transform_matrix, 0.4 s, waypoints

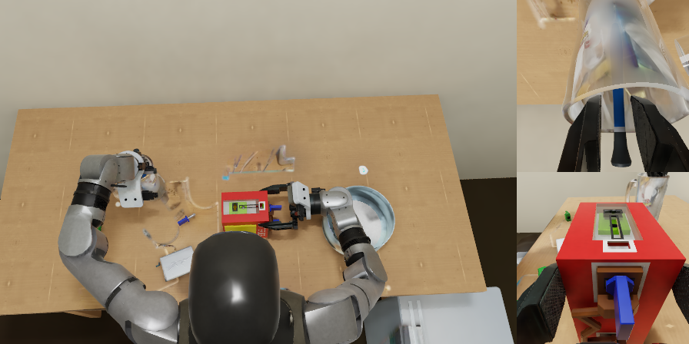R 259 -47 116, 0 99 -12, 100 0 -2, 72. L 374 236 125, 44 1 -90, 0 100 1, 21. Camera -42 -15 1046, 39 -3 -92, -4 -100 1
right matrix: 0.023 1.000 0.002 0.259 0.125 -0.005 0.992 -0.047 0.992 -0.022 -0.125 0.116; gripper: 0.072
left matrix: -0.898 -0.003 0.441 0.374 0.001 1.000 0.010 0.236 -0.441 0.009 -0.898 0.125; gripper: 0.021

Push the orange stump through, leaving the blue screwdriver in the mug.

right gripper: 0.032
left matrix: -0.899 -0.007 0.438 0.363 -0.002 1.000 0.013 0.237 -0.438 0.011 -0.899 0.159; gripper: 0.022
